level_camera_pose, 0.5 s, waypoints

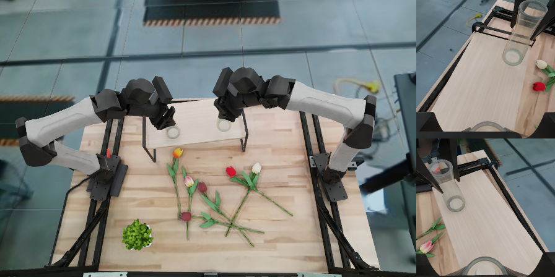R 17 760 466, -71 65 27, 36 0 93, 43. L -179 780 455, 66 68 32, 44 -1 -90, 43. Camera 1035, -5 90 43, 100 5 0
R504690367429565527536500593043 L455695364566568532544499410043

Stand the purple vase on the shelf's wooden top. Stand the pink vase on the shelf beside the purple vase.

R503695369429564529539501592022 L456696365569565533543500410022
